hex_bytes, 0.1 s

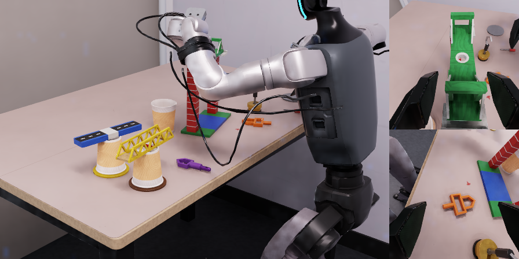R 246 454 1485, -58 52 -62, -81 -37 45, 81. L 21 340 1416, 32 46 83, 93 0 -36, 56. Camera 564, 0 37 93, 100 -1 0

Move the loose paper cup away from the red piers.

8008008008008008000158737EE78A82A7F57C74DB
